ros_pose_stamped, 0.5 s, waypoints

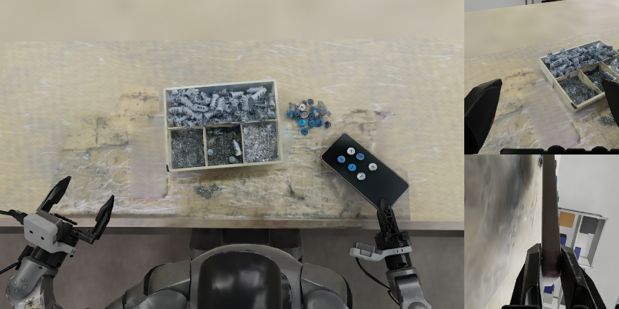R 143 -297 58, 97 16 -17, 15 15 98, 13. L 164 277 227, 88 -37 -29, -38 -93 3, 82. Camera 151 4 860, 13 3 -99, 1 -100 -3
right_pose: {position: {x: 0.1429, y: -0.2966, z: 0.0581}, orientation: {x: 0.458, y: 0.614, z: 0.465, w: 0.444}}
right_gripper: {position: 0.0132}
left_pose: {position: {x: 0.1642, y: 0.2773, z: 0.2272}, orientation: {x: 0.790, y: -0.147, z: 0.582, w: 0.125}}
left_gripper: {position: 0.0818}

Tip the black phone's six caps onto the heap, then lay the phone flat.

right_pose: {position: {x: 0.1476, y: -0.2929, z: 0.0672}, orientation: {x: 0.457, y: 0.644, z: 0.428, w: 0.440}}
right_gripper: {position: 0.0000}
left_pose: {position: {x: 0.1642, y: 0.2771, z: 0.2272}, orientation: {x: 0.790, y: -0.148, z: 0.581, w: 0.125}}
